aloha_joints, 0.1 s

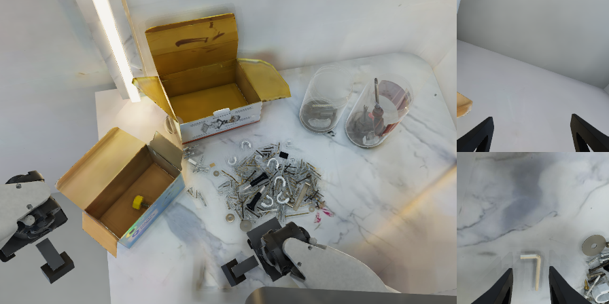R joints -5 -24 53 120 78 -26 97, 301 23 34, 11 7 -99, 84 53 13, 32. L joints -8 106 -26 -135 -29 7 75, 286 460 195, -2 42 -91, -68 66 32, 69. Camera 155 96 966, 36 2 -93, 6 -100 0
[-0.133, 1.848, -0.462, -2.364, -0.507, 0.116, 1.304, 0.77, -0.079, -0.416, 0.917, 2.091, 1.370, -0.451, 1.688, 0.36]

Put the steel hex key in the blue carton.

[-0.133, 1.848, -0.462, -2.364, -0.507, 0.116, 1.304, 0.78, -0.105, -0.414, 0.928, 2.057, 1.342, -0.459, 1.702, 0.38]
